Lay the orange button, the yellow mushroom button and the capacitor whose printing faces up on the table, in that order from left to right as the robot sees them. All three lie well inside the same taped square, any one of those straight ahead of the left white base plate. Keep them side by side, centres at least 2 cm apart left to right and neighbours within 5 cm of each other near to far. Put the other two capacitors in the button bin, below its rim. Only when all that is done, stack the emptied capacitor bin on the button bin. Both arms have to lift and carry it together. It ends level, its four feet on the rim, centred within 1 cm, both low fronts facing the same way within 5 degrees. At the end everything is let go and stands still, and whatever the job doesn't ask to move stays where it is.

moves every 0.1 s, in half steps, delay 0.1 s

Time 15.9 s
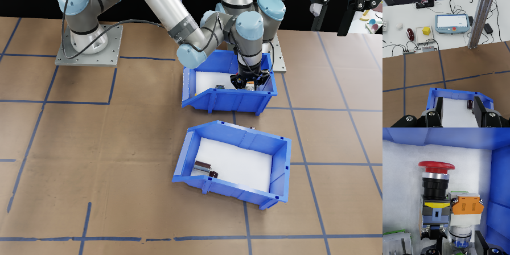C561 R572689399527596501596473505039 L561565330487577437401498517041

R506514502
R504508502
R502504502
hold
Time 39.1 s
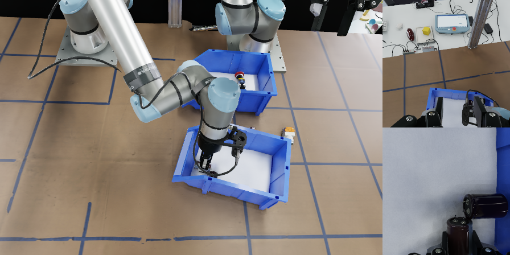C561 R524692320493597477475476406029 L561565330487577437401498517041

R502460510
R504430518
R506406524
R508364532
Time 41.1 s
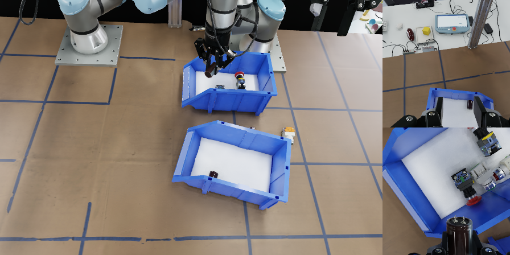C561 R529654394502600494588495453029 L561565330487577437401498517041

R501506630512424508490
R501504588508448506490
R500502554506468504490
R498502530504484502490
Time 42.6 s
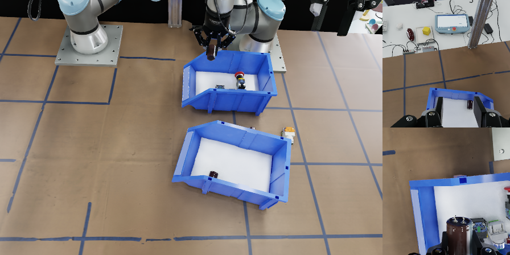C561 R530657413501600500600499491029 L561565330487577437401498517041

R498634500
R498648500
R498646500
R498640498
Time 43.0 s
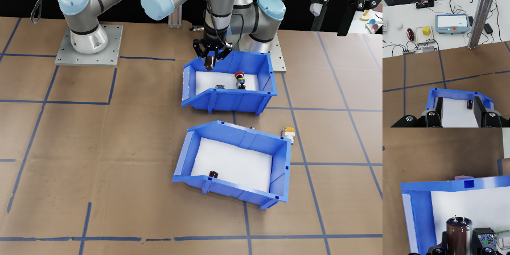C561 R530672413501600500600499491029 L561565330487577437401498517041

R498612498
R496588498
R496564498
R498550498
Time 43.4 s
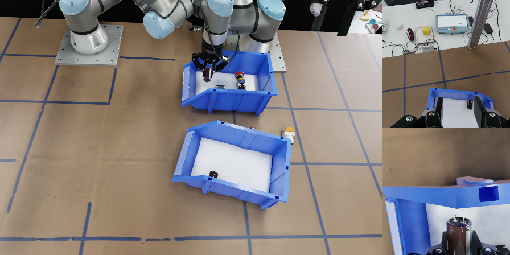C561 R530686413501600500600499491029 L561565330487577437401498517041

R498534498
R498522498
R498512500
R498508500
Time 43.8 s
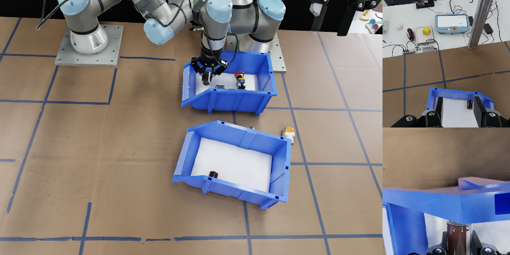C561 R530690413501600500600499491029 L561565330487577437401498517041

R498504500
hold
hold
R500498498500500502514
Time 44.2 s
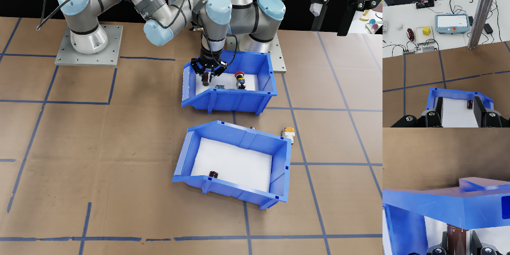C561 R529691413500600500600500491029 L561565330487577437401498517041

R500498498500500500512
R500498500500500500512
R502496500500500500513
R502498500500500500511
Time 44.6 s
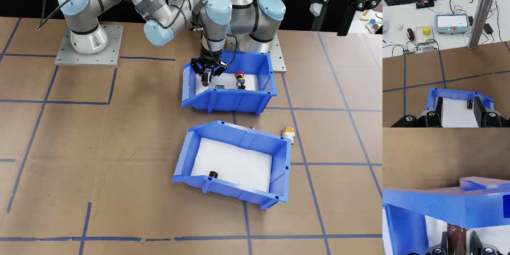C561 R529691413500600500600500490036 L561565330487577437401498517041

hold
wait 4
R500478500
R500456500
R500412500
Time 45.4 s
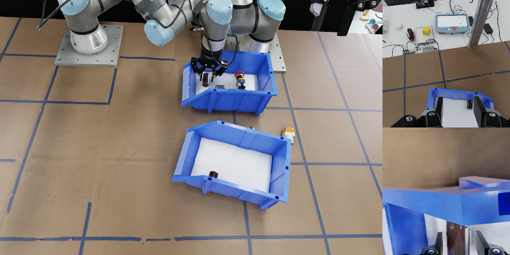C561 R529690413500600500600500490041 L561565330487577437401498517041

R500374500
R500336494500500500506
R500310490500500500506
R502326444498504500506
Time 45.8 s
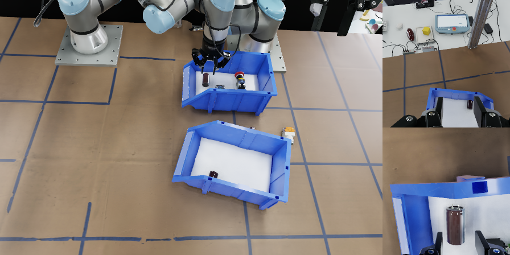C561 R530677412500600500600500490041 L561565330487577437401498517041

R501350398496506500506
R503400350492510500500
R505442316492512502500
R505474294490514502500
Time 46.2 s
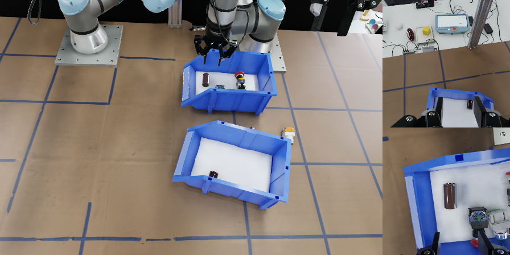C561 R530659402500600499599500488047 L561565330487577437401498517041

R506496282492514502500
R506506276492514502500
R506510274492514502500
R504512272490514502500
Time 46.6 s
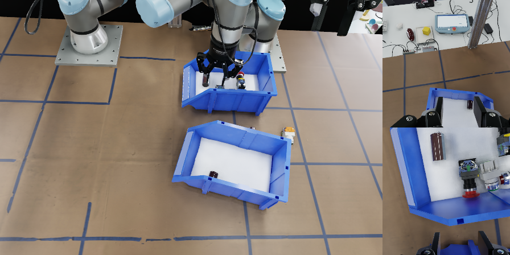C561 R532657377499600495598500483047 L561565330487577437401498517041

R504514272490514502500
R504514272490514502500
R504516272492516502500
R504514286492514502500
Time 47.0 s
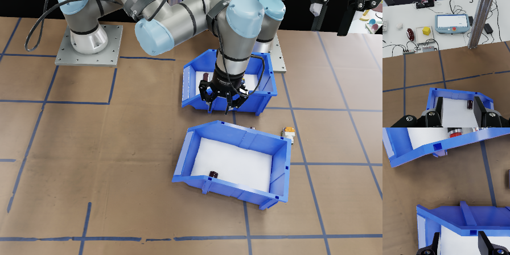C561 R533658350498600491597500477047 L561565330487577437401498517041

R505514298492514502500
R503512334494512502500
R501510364494508502500
R499508408496506502500
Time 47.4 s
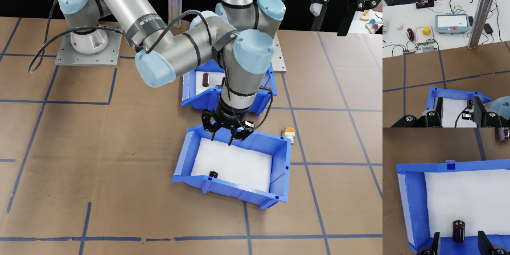C561 R534659326497599488596500471047 L561565330487577437401498517041

R498506444
R498506468
R498504484
R498504492
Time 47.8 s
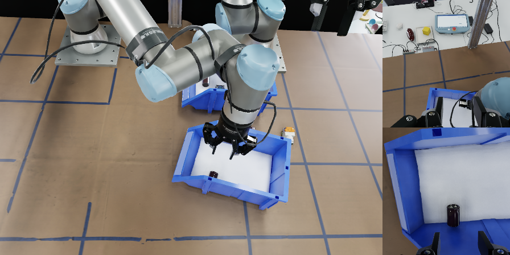C561 R534660318496599486595500470047 L561565330487577437401498517041

R496504496
R496504496
R498502498
hold
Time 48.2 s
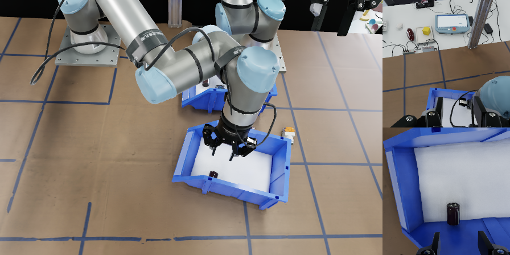C561 R534660317496599486595500469047 L561565330487577437401498517041

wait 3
R500520498
R498542496
R496576490
R494606486
R494622484
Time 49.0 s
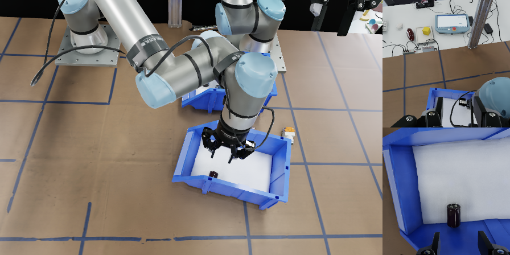C561 R534664316496599486595500469047 L561565330487577437401498517041

R494630484
R494616486
R494600488
R496584490
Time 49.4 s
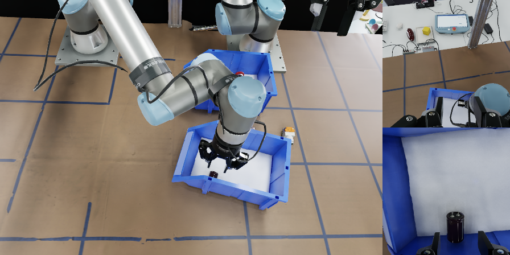C561 R533679314496599486595500469047 L561565330487577437401498517041

R496572492
R498558494
R498548496
R498538496
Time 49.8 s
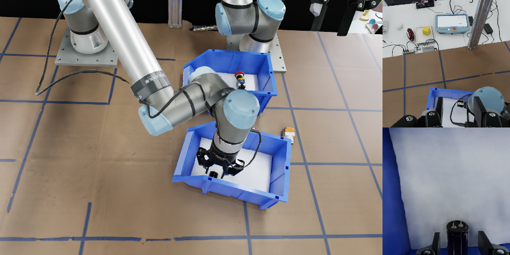C561 R532687313496599486595500469047 L561565330487577437401498517041

R498532496
R500524498
R500516498
R500510500
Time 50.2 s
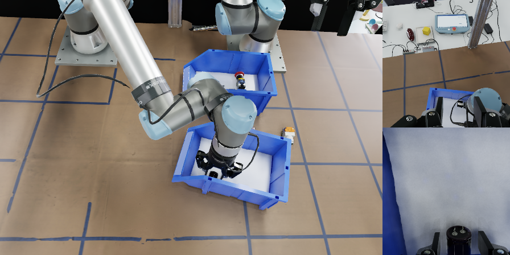C561 R532691313496599486595500469047 L561565330487577437401498517041

R500506500
hold
hold
R500502502500502500460
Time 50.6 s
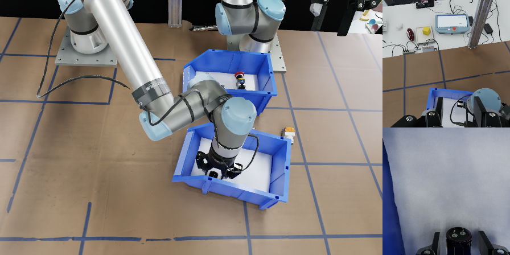C561 R532692313496599486595500469047 L561565330487577437401498517041

R500500502500502500460
R500500500500502500460
hold
R500498500500500500466
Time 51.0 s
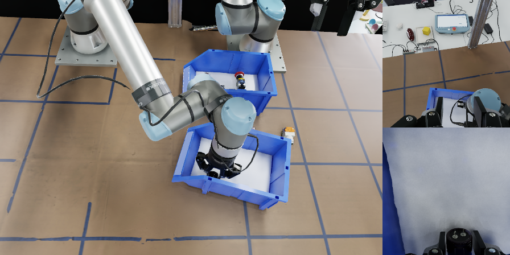C561 R532692313496599487595500469032 L561565330487577437401498517041

R500498500500500500471
R500498500500500500471
R502480502500500500471
R502460506
R504428508
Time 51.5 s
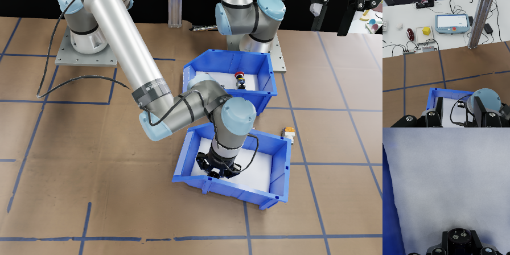C561 R532692313495599487595500469029 L561565330487577437401498517041

R506400512
R508360518
R510328522
R508310550500496500490
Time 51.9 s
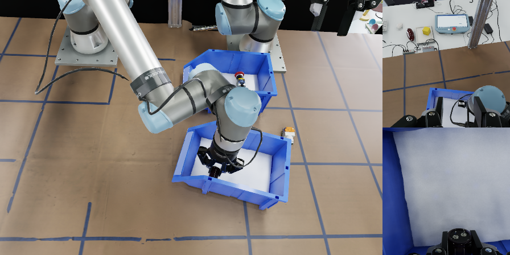C561 R532682314495599487595500468029 L561565330487577437401498517041

R507302576500494500490
R499342626500488500490
R493382666500482500490
R487430698500478500490
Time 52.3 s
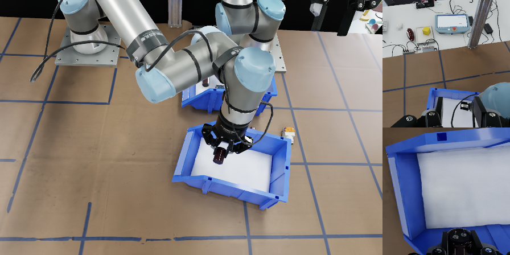C561 R533660322496599487596500471029 L561565330487577437401498517041

R484464718500476500490
R482484728498474498490
R480496734498474498490
R480500736498472498490
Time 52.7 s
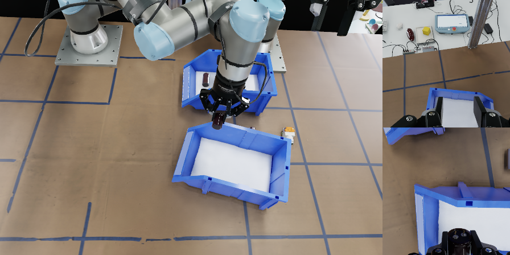C561 R532654347497599487598501480029 L561565330487577437401498517041

R480504736500472498490
R480504726500474500490
R482504714500476500490
R483504678500480500490
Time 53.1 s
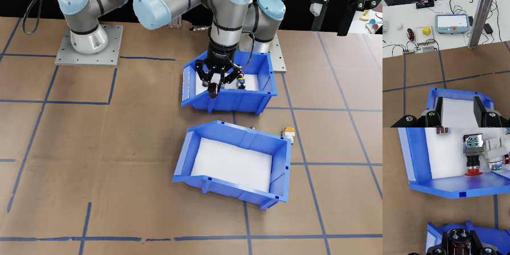C561 R529655375499599486600500491029 L561565330487577437401498517041

R487502644500484500490
R491502596500488500490
R494500560500492500490
R496498532
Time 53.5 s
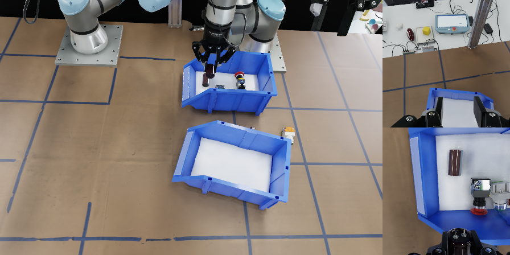C561 R528655393499599487600500498029 L561565330487577437401498517041

R498498516
R500498508
R500498504
hold
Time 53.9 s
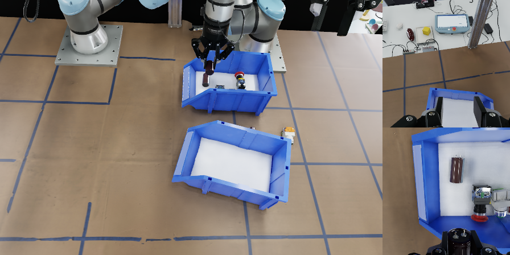C561 R527655396499599487600501499029 L561565330487577437401498517041

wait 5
R500522500
R500544500
R500582500
R500614500
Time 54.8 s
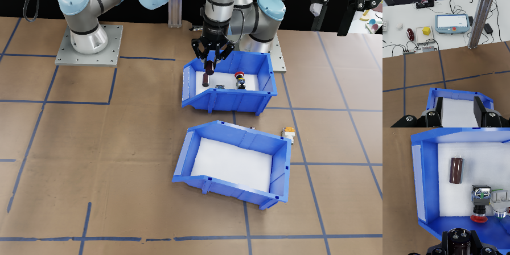C561 R527657397500599486600500500029 L561565330487577437401498517041

R500636500
R498650500
R498648500
R498642500
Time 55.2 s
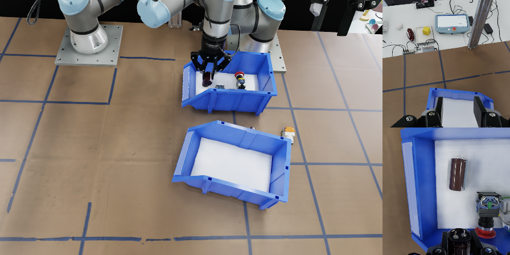C561 R528669396500599486600500500029 L561565330487577437401498517041

R498616500
R496590500
R496566500
R498552500
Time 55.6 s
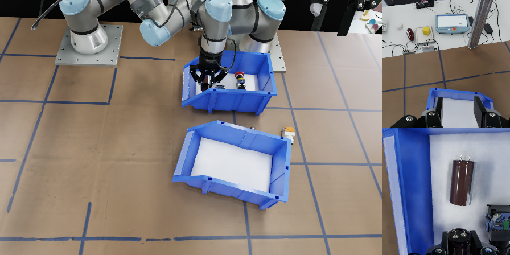C561 R528686397500599486600500500029 L561565330487577437401498517041

R498534500
R498524500
R498514500
R498510500
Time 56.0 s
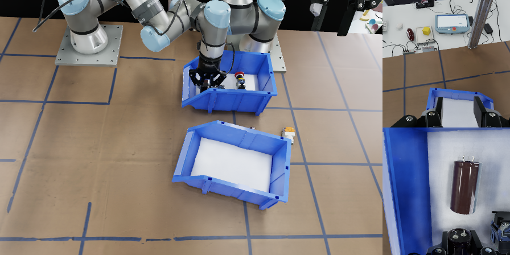C561 R528690397500599486600500500029 L561565330487577437401498517041

R498506498
R498504498
R498504498
hold
